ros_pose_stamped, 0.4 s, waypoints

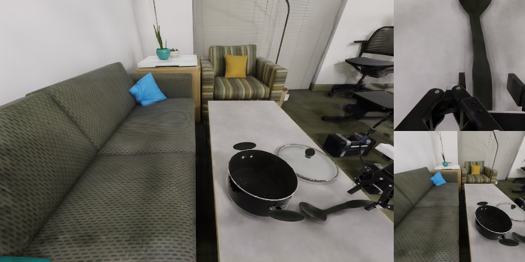R 478 -101 44, 5 54 -84, 100 -6 2, 55. Camera 264 474 526, 82 -13 -55, -17 -99 -1
pose: {position: {x: 0.4781, y: -0.1009, z: 0.0435}, orientation: {x: -0.696, y: -0.659, z: -0.212, w: 0.189}}
gripper: {position: 0.0550}

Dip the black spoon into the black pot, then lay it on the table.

pose: {position: {x: 0.4766, y: -0.1005, z: 0.0217}, orientation: {x: -0.688, y: -0.667, z: -0.204, w: 0.201}}
gripper: {position: 0.0492}
